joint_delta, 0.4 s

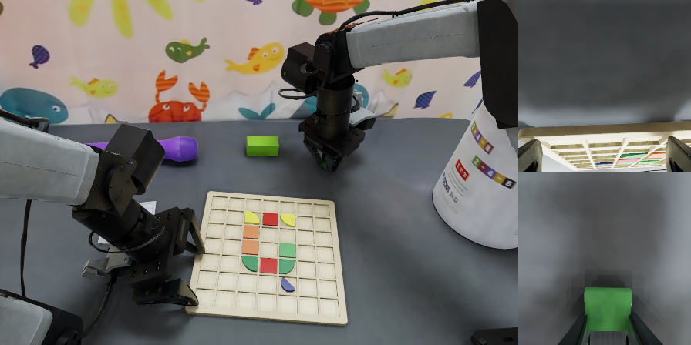R joints 34 132 102 -62 8 85, 371 -92 19, 5 -13 -99, -78 -62 4, 24. L joints -22 73 23 -29 31 -108, 145 159 21, -3 -54 -84, 99 -12 4, 80. Camera -151 123 521, 70 -11 -70, -9 -99 6

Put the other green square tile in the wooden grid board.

R552405460463487445495 L494508476495446516501
